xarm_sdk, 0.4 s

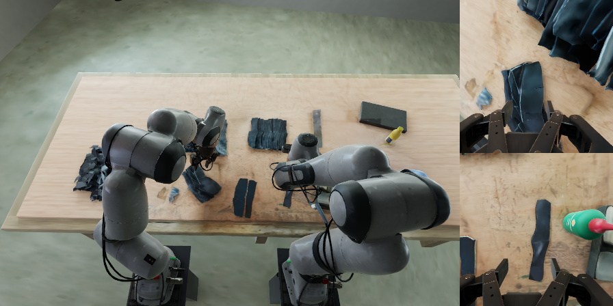R 355 -262 100, 4 -1 -100, -13 -99 0, 70. L 442 158 61, -24 27 -93, 42 -84 -35, 60. Camera -174 -15 1178, 53 2 -85, 2 -100 -1
right.set_servo_cartesian([355.3, -262.4, 100.5, 180.0, -2.5, -7.4])
right.set_gripper_position(670)
left.set_servo_cartesian([441.8, 157.9, 61.3, -159.2, 5.1, 28.6])
left.set_gripper_position(568)

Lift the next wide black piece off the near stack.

right.set_servo_cartesian([355.4, -262.4, 100.5, 180.0, -2.5, -7.3])
right.set_gripper_position(666)
left.set_servo_cartesian([436.2, 163.1, 38.8, -159.2, 5.1, 29.0])
left.set_gripper_position(572)
